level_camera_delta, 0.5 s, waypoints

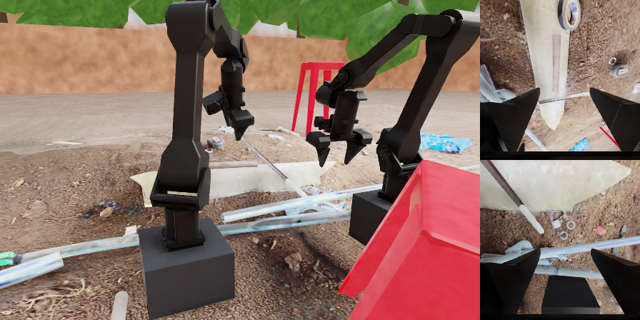R 273 236 858, -8 98 17, 93 1 36, 82. L -19 149 898, 1 93 37, -33 -34 88, 82. Camera 372, 0 26 97, 100 0 0

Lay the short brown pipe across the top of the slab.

R500492499499500498504 L500494498501500500504
